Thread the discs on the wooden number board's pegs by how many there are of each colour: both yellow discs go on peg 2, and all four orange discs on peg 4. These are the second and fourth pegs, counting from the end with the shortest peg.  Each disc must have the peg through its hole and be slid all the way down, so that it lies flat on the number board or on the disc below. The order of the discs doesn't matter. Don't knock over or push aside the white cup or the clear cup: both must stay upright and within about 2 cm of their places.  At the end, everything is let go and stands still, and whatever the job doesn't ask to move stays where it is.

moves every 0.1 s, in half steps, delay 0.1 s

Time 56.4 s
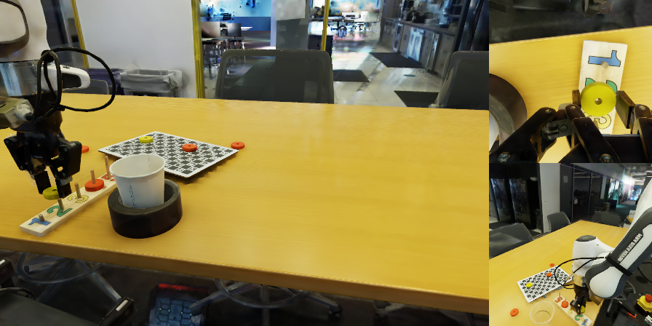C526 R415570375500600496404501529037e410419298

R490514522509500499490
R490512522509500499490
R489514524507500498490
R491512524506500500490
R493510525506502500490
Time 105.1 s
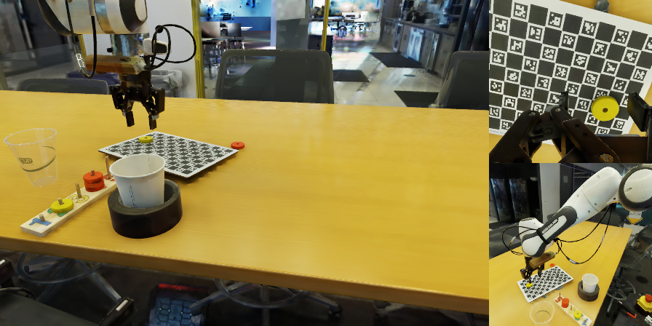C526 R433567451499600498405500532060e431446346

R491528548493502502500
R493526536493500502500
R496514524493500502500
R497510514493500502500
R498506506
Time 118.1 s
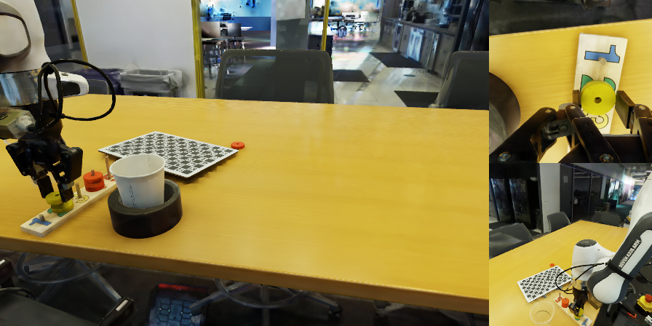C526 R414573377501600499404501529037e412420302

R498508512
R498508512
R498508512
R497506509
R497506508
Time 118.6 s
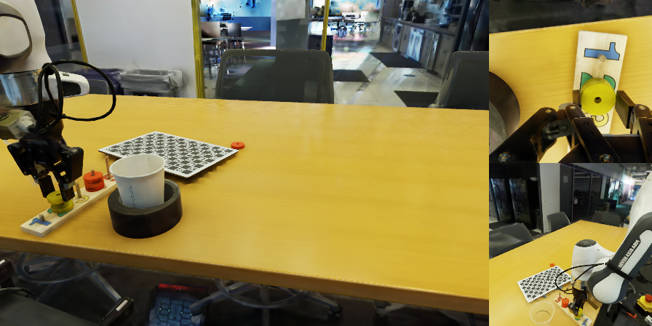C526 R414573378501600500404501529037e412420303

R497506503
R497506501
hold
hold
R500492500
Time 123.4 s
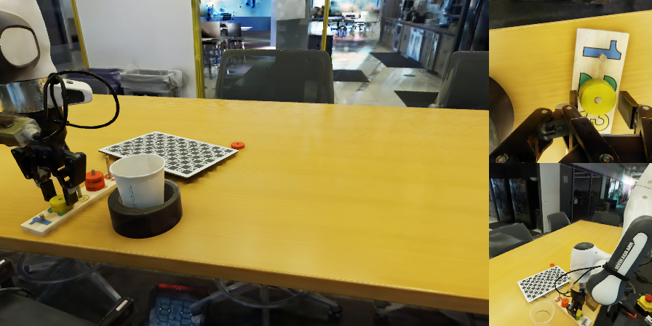C526 R414576379500600500405500530047e415421307

R501456503500500500508
R503430503
R522406527
R538390552
R549406565
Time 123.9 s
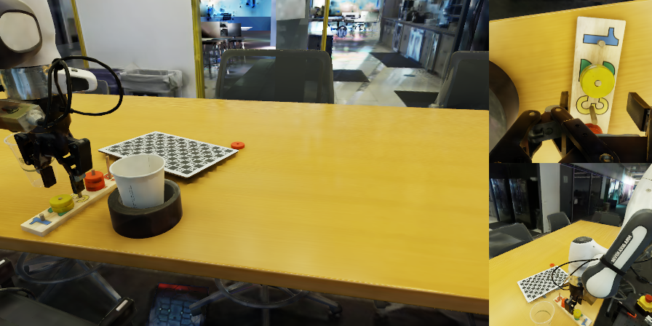C526 R416570383500600500405500531059e413420304

R552430568
R552454566
R555474565
R556488567495498502500
R555496571495498502500
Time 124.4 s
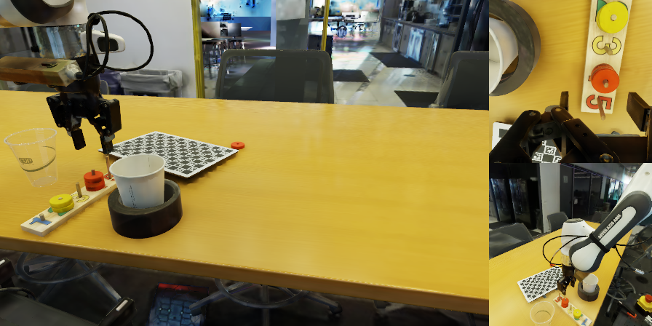C526 R427558397502600503405501532059e415420303

R535500549492496504500
R536502552492496504500
R540502555493496502500
R549500565495496502500
R534498547495496502500
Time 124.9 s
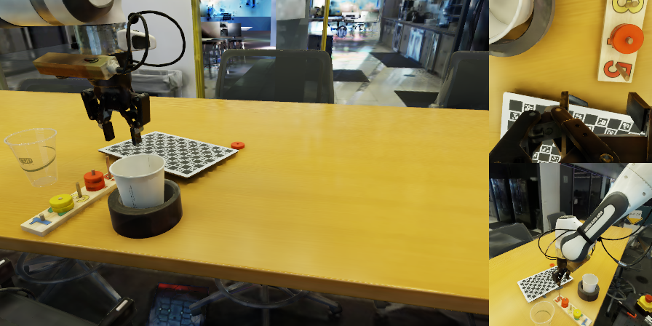C526 R438559408501600502406501533059e422423313

R537502550495496502500
R541504551493494502500
R550504561493494502500
R556506567495494502500
R559508571495496502500
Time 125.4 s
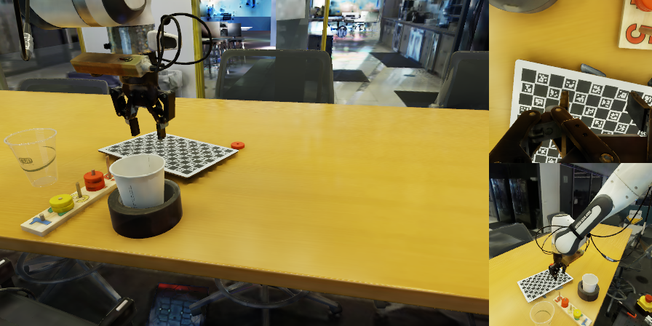C526 R448560418502600502406501533059e428427321

R561512571495496502500
R538506552495496502500
R536508552495494502500
R540506553495494502500
R548506560495494502500
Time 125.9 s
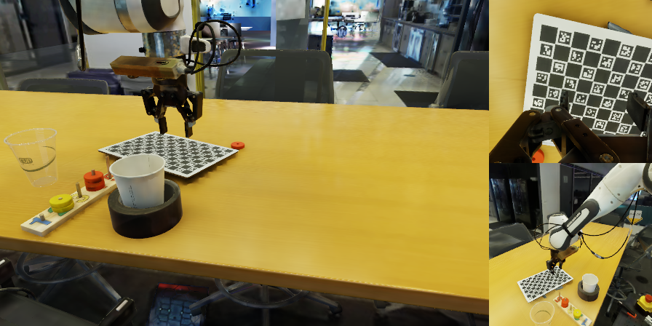C526 R461564429502600502406501534059e436435331

R557510566495496502500
R563514568497496503500
R562516570496496505500
R538510552496494505500
R538510552494494504500
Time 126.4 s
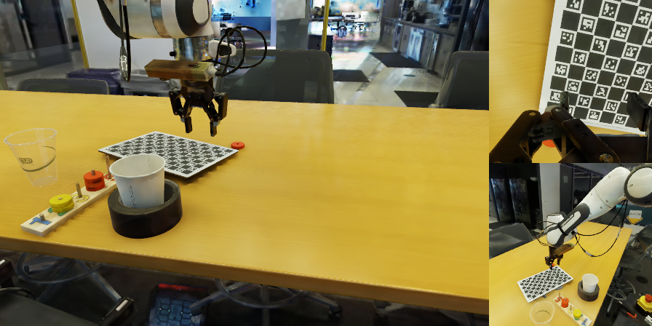C526 R473567438502600502406501535059e442442338

R540510553495494502500
R550510561497494503500
R535506549497494503500
R540512549497494503500
R540514549497494503500
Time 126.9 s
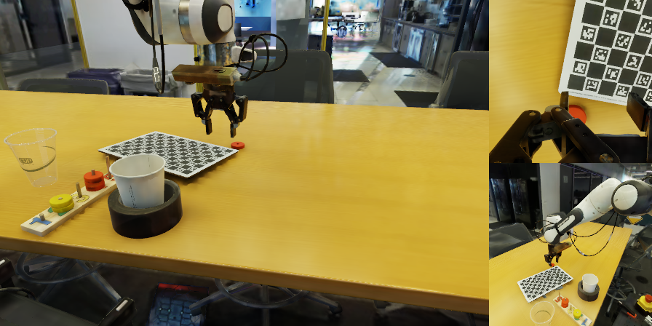C526 R484571446502600501406501535059e447452344

R538512548497494503500
R532516546497496503500
R523518541497496503500
R515516535499494504500
R505508527499494504500
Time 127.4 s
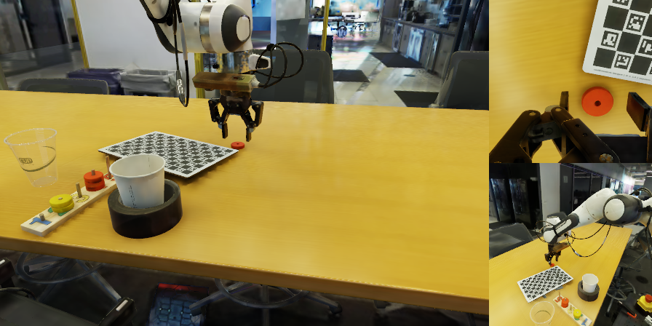C526 R494576452502600501407502536059e451462349

R494506521499494504500
R486504514497494503500
R481502512497494503500
R479502510497494503500
R479502510497494503500
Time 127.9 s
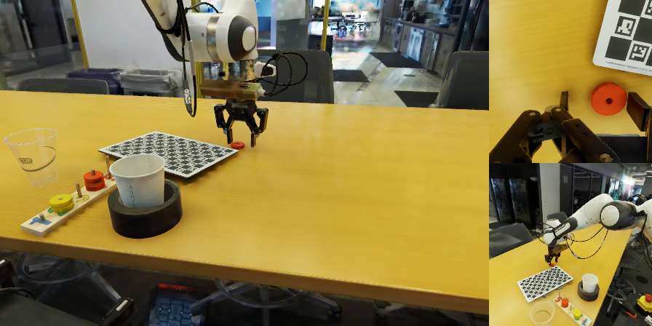C526 R496580453502600501407501536059e453467351

R478506509497494503500
R478508507497494503500
R478510507497494503500
R478510507497494503500
R478510507497494503500
R478510507497494503500
R476510506497494503500
R476510506497494503500
R476510506497494503500
R476510506497494503500
R476510506497494503500
R476496506497494503500
R476484506497494503500
R478476509497494503500
R479468511497494503500
R479478511497494503500
R477488511497494503500
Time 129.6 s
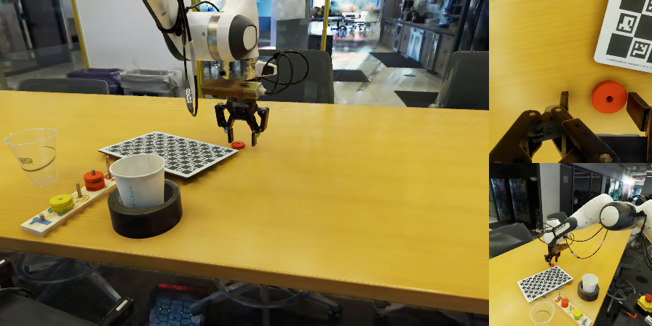C526 R497579454502600501407501536059e453467351

R476498508497494503500
R474504507497494503500
R475506510497494503500
R475506510499494504500
R475508510499494504500
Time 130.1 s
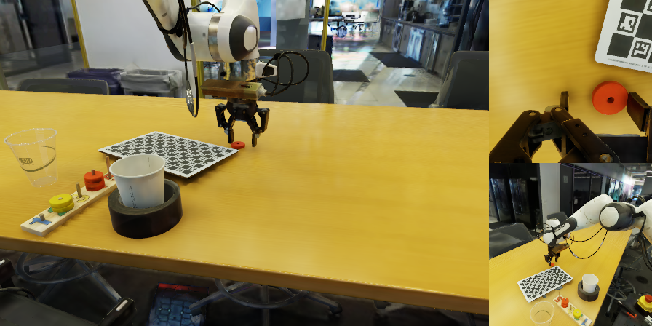C526 R497580454502600501407501536059e453468351

R475510510499494504500
R475510510499494504500
R475510510499494504500
R475510510499494504500
R475510510499494504500
R475510510499494504500
R475510510499494504500
R475510510499494504500
R475510510499494504500
R475496510499494504500
R475484510499494504500
R475476510499494504500
R475468510497494503500
R476478508497494503500
R474486507497494503500
R474496507497494503500
R474500507497494503500
R474504507499494504500
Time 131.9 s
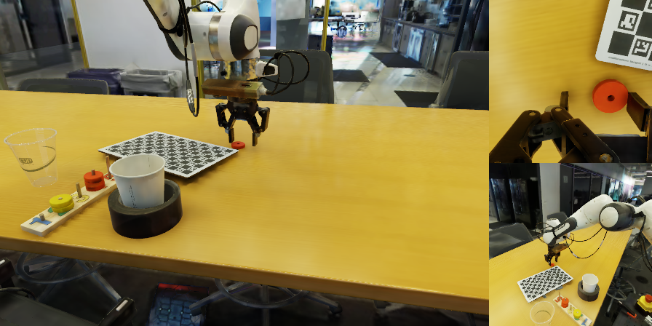C526 R497580454502600501407501536059e453468352

R476508508499494502500
R476508508499494502500
R476510508499494502500
R476510508499494502500
R476510508499494502500
R476510508499494502500
R476510508499494502500
R476510508499494502500
R476510508499494502500
R476510508499494502500
R476510508499494502500
R476498508499492504507
R476484508496490505507
R468478512496490505505
R463468514498492506500
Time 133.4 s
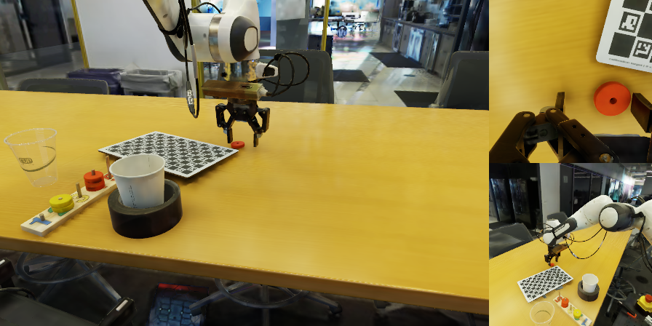C526 R497581454501600500406501535066e453468352

R455474518498494506500
R449482517498494506500
R452484514498494506500
R458490510498496506500
R463496508498496506500
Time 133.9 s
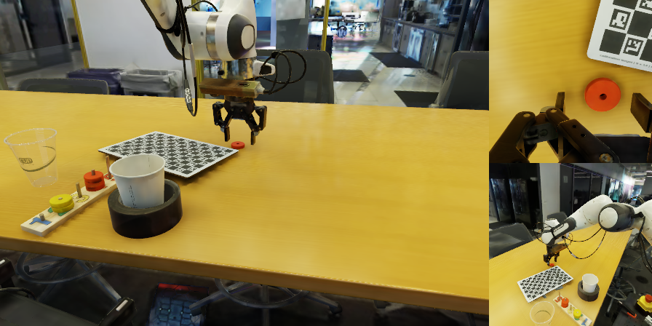C526 R495580456501600500406501533066e452469352

R468496507498496506500
R468498507
R469498510
R471496511
R472494513
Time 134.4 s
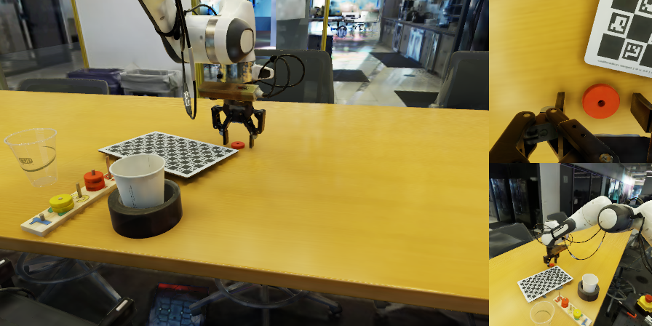C526 R494582455501600499406501533066e452469353

R472492513
R473490516
R473490516
R473490516
R473490516
R473490516
R476490514
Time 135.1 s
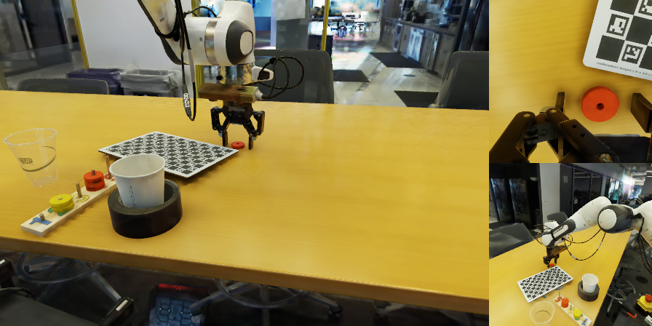C526 R493583455500600499405501533066e452470353

R481492510
R490494503
R496496499
R499498496
R502498494
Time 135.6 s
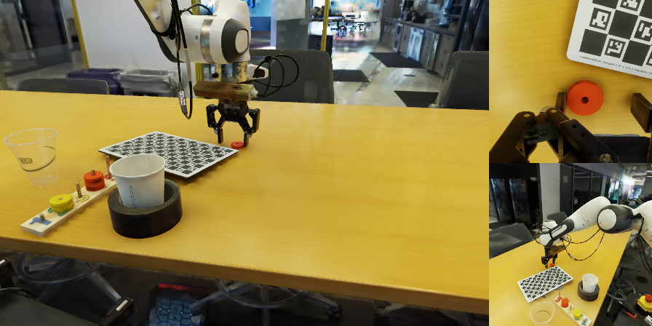C526 R491582457499600500405499531066e451470353

R502498494
R503500497
hold
hold
hold
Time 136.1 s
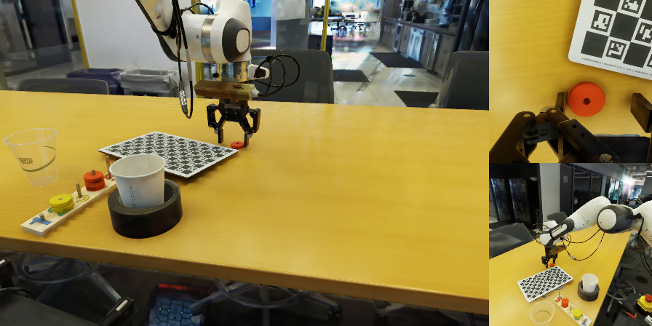C526 R491582456499600499405499531066e452470353

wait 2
R505500498501500498500
R510500495
R513500494501500496500
R515500495501500496492
R513500494501500496492
R510500497501500496460
R508500496501500496460
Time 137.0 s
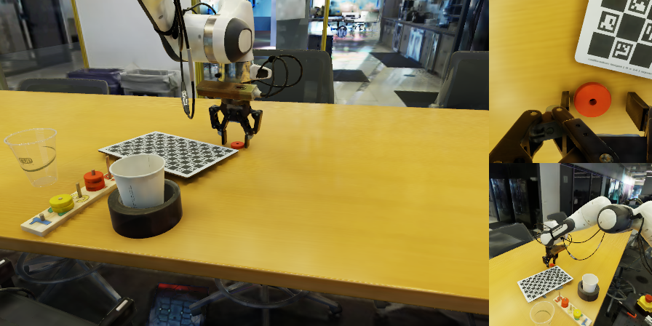C526 R492582456499600499405499532056e452470353

R507500498501500496460
R505500498501500496460
R501502496499500496463
R501502496499500496463
R501502496499500496463
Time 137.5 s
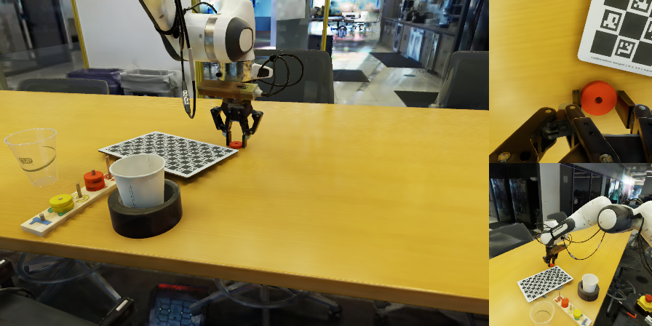C526 R493581456499600500405499532037e452470353

R501502496
R501502496
R501502496
R501502496
R501502496
R501502496
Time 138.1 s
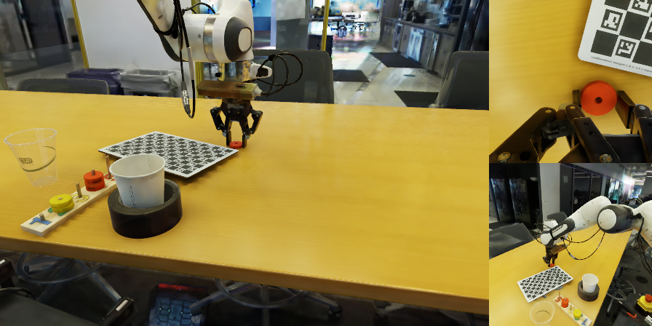C526 R493581456500600499405500531037e452470353

R501502496
R501502496
R501502496
R501502496
R501502496
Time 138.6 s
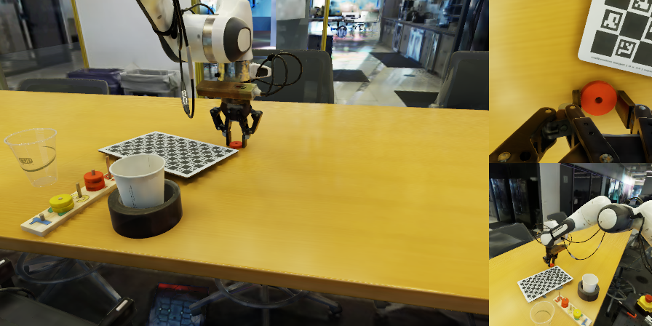C526 R493581456501600500405501532037e452469353

R501502496
R501492496
R501482496
R496460492
R489438490
R465416474
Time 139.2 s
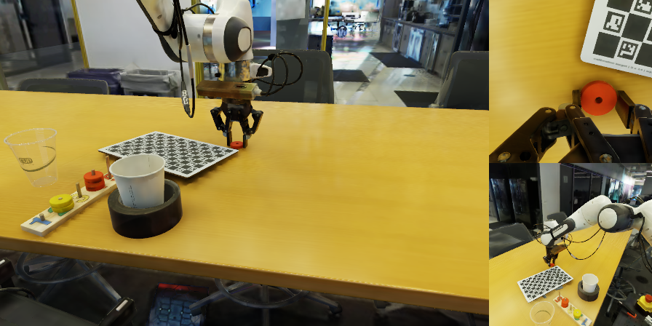C526 R493580455502600500405502532037e451466352

R442402455
R422408439499498504490
R410420433
R416436437
R415448437
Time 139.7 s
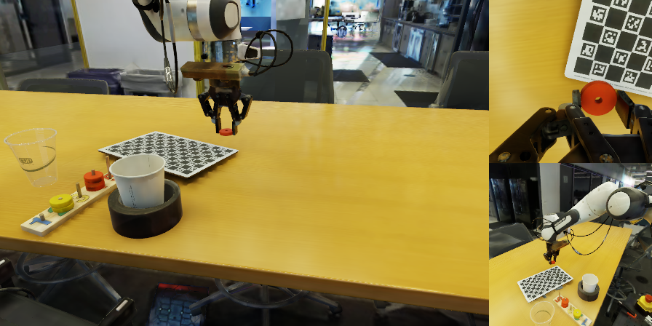C526 R486569448502600499405503531037e447454346

R415454437
R419458443
R417458442
R414458443
R419460449505500504490
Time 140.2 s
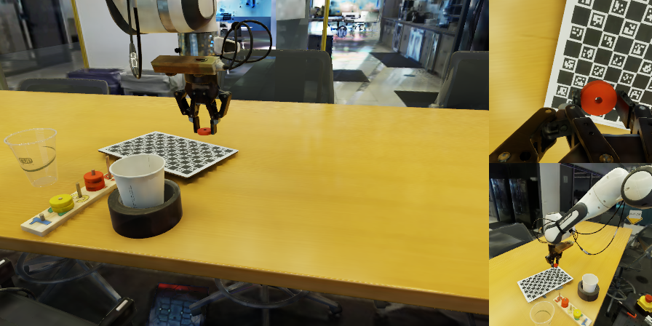C526 R473565437502600498405503531037e441442338

R415462448505500504490
R413462447
R418464451
R416464450
R417466448
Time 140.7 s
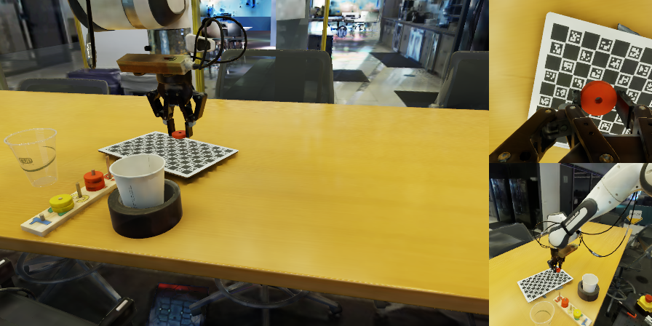C526 R460562426502600498405503531037e435433330

R421468454
R419468453
R417470453
R422470457
R420472456
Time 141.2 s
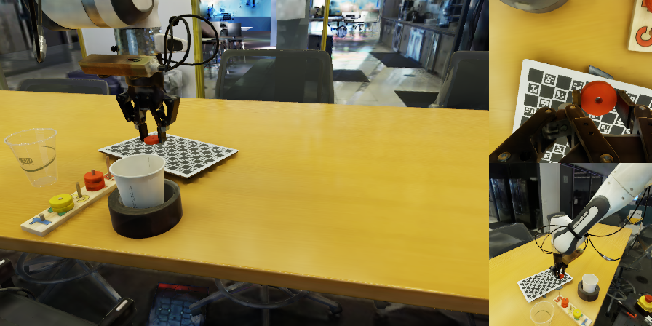C526 R448561415502600498405502531037e428427322

R418474455
R423476459
R420480458
R421484458
R424484464
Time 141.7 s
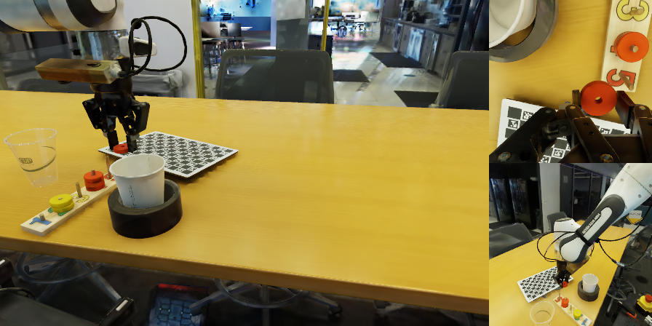C526 R435562404501600498405502531037e422423314

R432490471504498501490
R444494479
R455496490
R462496499
R466492505
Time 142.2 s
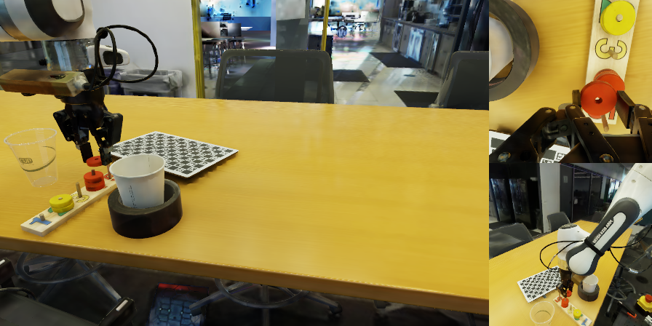C526 R426565395502600498405503530037e418422309

R474492514
R478494520
R481496523
R484500526
R484496526
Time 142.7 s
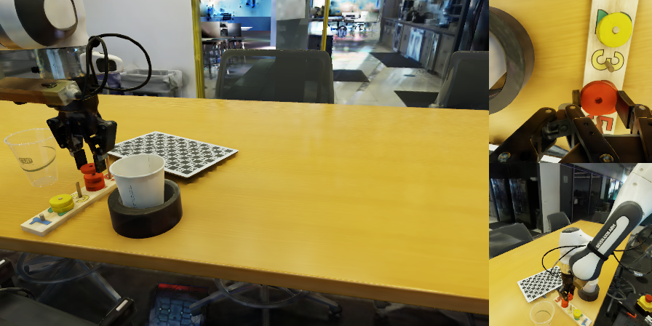C526 R424567393502600498405502531037e417422309

R485498529
R485498531
R486496531
R486494531
R486492531
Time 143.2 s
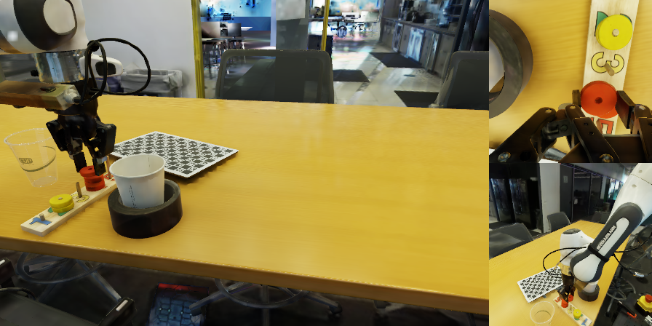C526 R424568393501600498405502531037e418422310

R486492531
R486492531
R489492530
R493494525
R498496516
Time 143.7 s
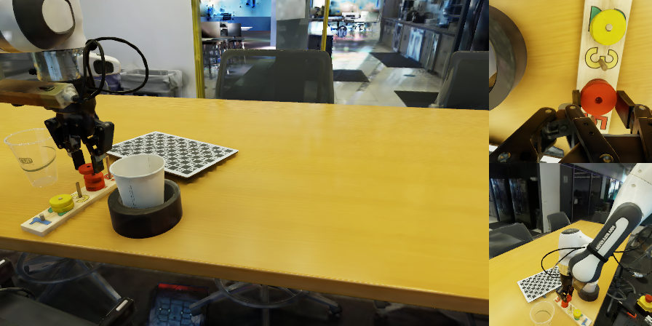C526 R422567395501600500405501530037e418422310

R502500507
hold
R504500495
R504500495
R502498494
